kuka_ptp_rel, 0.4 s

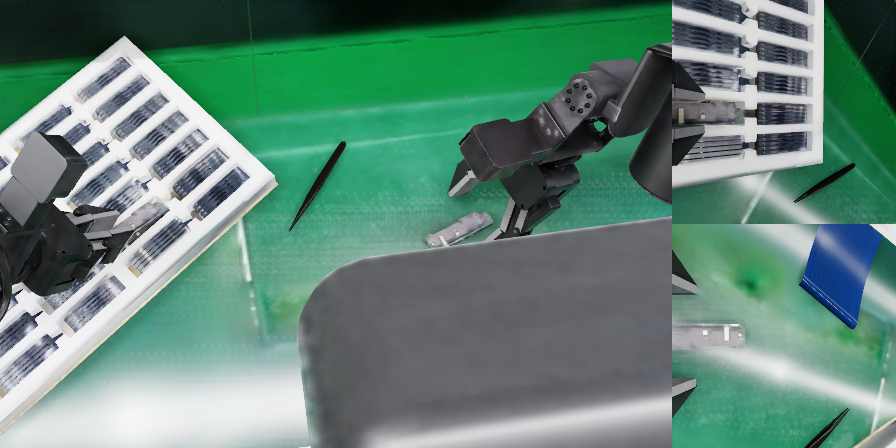R joints -30 -44 54 -96 8 12 68, 356 -124 32, -17 47 -86, 94 34 0, 62. L joints 14 47 -5 -116 11 41 -40, 374 265 56, 39 -49 -78, -78 -63 0, 19. Camera 45 66 881, 35 -4 -94, -11 -99 0

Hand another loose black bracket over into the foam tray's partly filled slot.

R: PTP_REL {A1 0.07, A2 0.36, A3 0.18, A4 1.14, A5 0.20, A6 -0.84, A7 -0.33}
R: GRIP(61.8)
L: PTP_REL {A1 -0.22, A2 -0.32, A3 -0.65, A4 1.16, A5 -0.39, A6 -1.00, A7 0.15}
L: GRIP(0.0)
